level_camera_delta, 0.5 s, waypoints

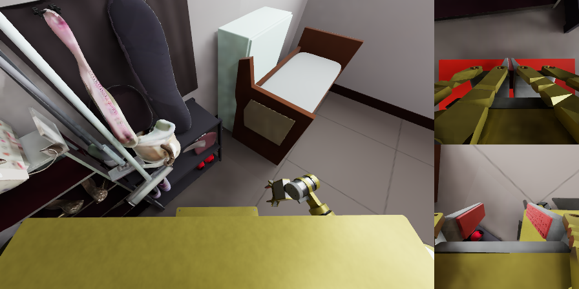R 295 884 237, -16 98 13, -2 13 -99, 70. L -510 1112 -47, -26 91 31, 77 0 64, 0. Base. Camera 596, 0 83 56, 100 0 0

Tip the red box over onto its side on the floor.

R500500500500500500502 L499505501502499501500
